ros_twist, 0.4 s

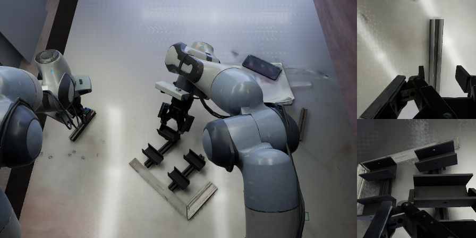R 506 -10 68, -72 32 -62, 60 73 -32, 76. L 558 335 64, 0 0 -100, 41 91 0, 50. Camera -59 -81 1105, 52 3 -85, 6 -100 0

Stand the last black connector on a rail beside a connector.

right_twist: {linear: {x: 0.000, y: -0.001, z: -0.001}, angular: {x: 0.00, y: -0.01, z: 0.00}}
right_gripper: {position: 0.037}
left_twist: {linear: {x: 0.000, y: 0.000, z: 0.000}, angular: {x: 0.00, y: 0.00, z: 0.00}}
left_gripper: {position: 0.050}
